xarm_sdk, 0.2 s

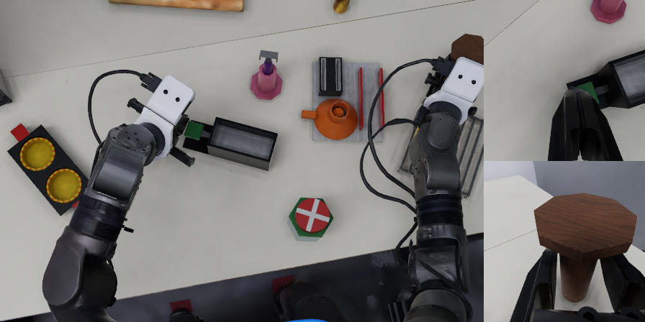R 411 -387 70, 77 -58 -26, -60 -80 0, 32. L 405 63 67, 46 -46 -76, -71 -70 -1, 0. Camera 77 36 958, 26 -5 -96, -20 -98 0
right.set_servo_cartesian([411.4, -387.0, 69.5, 179.3, -75.2, -36.0])
right.set_gripper_position(328)
left.set_servo_cartesian([404.5, 62.9, 67.3, -179.5, -40.2, -45.8])
left.set_gripper_position(0)

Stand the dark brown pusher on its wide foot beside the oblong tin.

right.set_servo_cartesian([411.6, -386.1, 71.1, 179.5, -75.2, -36.2])
right.set_gripper_position(176)
left.set_servo_cartesian([404.5, 63.0, 67.3, -179.5, -40.1, -45.8])
